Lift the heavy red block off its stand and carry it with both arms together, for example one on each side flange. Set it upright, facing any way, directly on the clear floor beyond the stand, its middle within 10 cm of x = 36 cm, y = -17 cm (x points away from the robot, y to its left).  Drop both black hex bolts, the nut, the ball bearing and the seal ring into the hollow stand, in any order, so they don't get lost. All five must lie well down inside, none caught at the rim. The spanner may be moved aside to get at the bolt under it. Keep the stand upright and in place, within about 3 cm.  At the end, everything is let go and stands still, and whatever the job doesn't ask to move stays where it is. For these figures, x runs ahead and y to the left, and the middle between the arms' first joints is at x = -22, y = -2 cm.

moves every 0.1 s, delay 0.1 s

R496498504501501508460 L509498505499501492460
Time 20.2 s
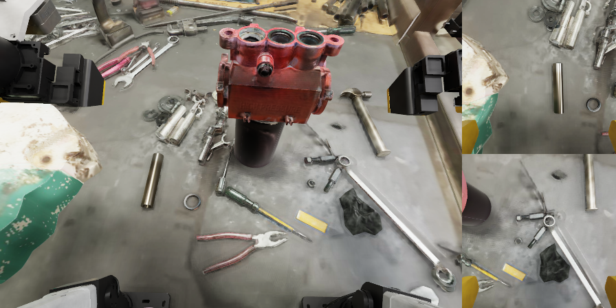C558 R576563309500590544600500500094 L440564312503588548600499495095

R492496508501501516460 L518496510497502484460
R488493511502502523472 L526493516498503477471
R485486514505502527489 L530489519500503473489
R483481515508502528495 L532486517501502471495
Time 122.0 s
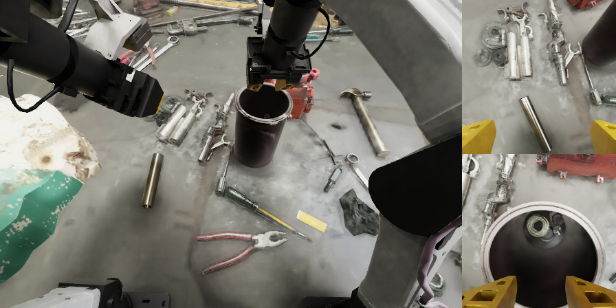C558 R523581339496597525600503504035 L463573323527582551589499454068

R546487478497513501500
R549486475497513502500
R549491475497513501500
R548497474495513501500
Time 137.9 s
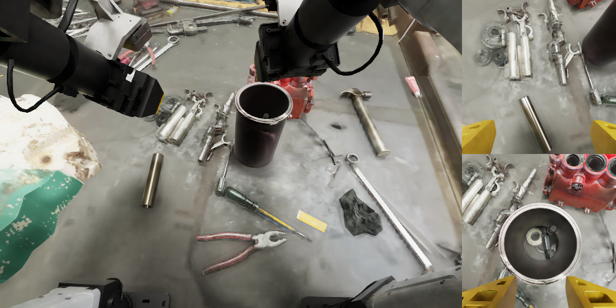C558 R524566331490585552598499520035 L463573323527582551589499454068

hold
hold
hold
hold
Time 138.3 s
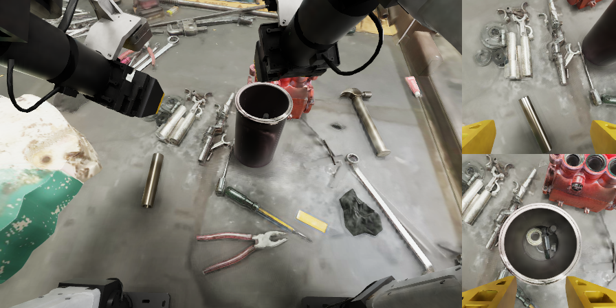C558 R524566331490585552598499520035 L463573323527582551589499454068

done
